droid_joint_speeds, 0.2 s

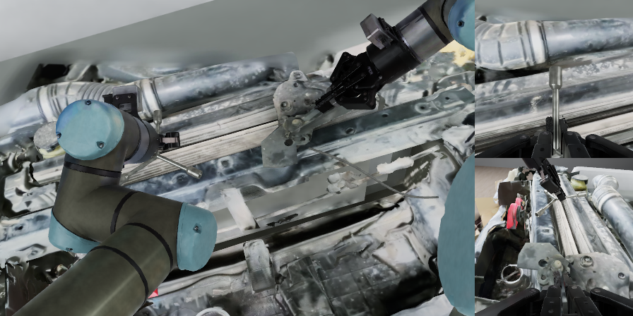R joints 62 -86 99 -82 -41 56, 546 -215 249, 15 78 -60, 99 -12 9, 5. L joints 53 -87 113 -152 -75 163, 606 108 208, 60 -13 -79, -23 -97 -2, 9. Camera 12 1 794, 65 -5 -76, -25 -96 -16

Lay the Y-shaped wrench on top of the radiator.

[0.00, -0.01, 0.02, -0.02, 0.01, 0.00, 0.52, -0.01, 0.00, 0.02, -0.05, 0.01, -0.01, 0.52]
